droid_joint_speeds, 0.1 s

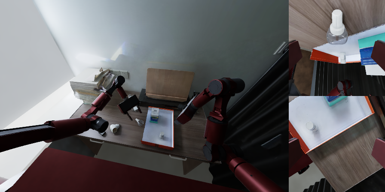R joints 148 -101 -97 -95 12 139 -36, 483 -141 214, 21 19 -96, 84 -53 8, 92. L joints -133 -99 103 -57 -48 111 -84, 548 162 70, -40 -59 -70, 82 -57 1, 92. Torso joints 547. Base. Head 10 42. Camera 94 11 704, 73 13 -67, 18 -98 0

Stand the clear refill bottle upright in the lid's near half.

[0.00, 0.00, 0.00, 0.00, 0.00, 0.00, 0.00, 0.00, 0.00, 0.00, 0.00, -0.01, 0.00, 0.00, 0.00, 0.00, 0.000, 0.000, 0.000, 0.00, 0.00, 0.00]
